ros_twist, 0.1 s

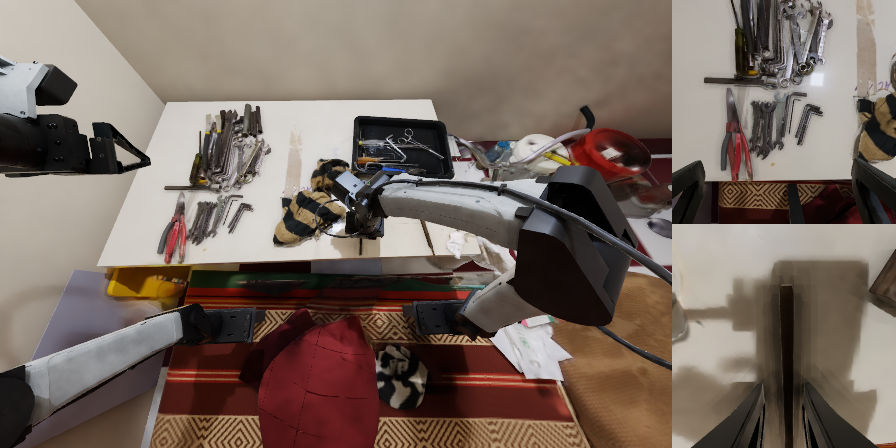R 238 -85 13, 0 0 -100, -12 -99 0, 26. L 281 367 308, 48 0 -88, 1 -100 1, 98. Camera 55 4 562, 37 -3 -93, -3 -100 1

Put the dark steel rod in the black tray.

right_twist: {linear: {x: 0.004, y: 0.003, z: 0.001}, angular: {x: -0.01, y: 0.01, z: -0.06}}
right_gripper: {position: 0.000}
left_twist: {linear: {x: 0.000, y: 0.000, z: 0.000}, angular: {x: 0.00, y: 0.00, z: 0.00}}
left_gripper: {position: 0.098}
